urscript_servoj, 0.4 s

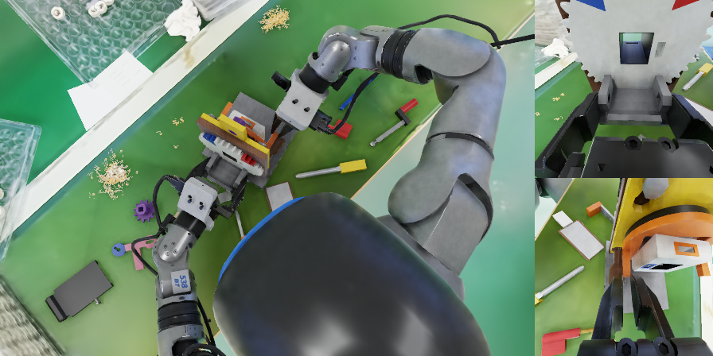R joints -46 -69 65 19 28 -36 53, 230 -146 97, -2 70 -71, 94 25 22, 8. L joints -23 26 -35 16 -14 -8 -37, 247 -37 59, 27 -92 -27, -96 -27 -1, 65. Camera 91 14 765, 14 -13 -98, -69 -72 0
servoj([-0.7979, -1.2099, 1.1375, 0.3307, 0.4932, -0.6352, 0.9325]) # right
rq_move(230) # right
servoj([-0.3970, 0.4610, -0.6121, 0.2822, -0.2517, -0.1457, -0.6478]) # left
rq_move(53) # left

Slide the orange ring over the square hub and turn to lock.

servoj([-0.7090, -1.1887, 1.0997, 0.3703, 0.3096, -0.8004, 0.7010]) # right
rq_move(255) # right
rq_move(179) # left
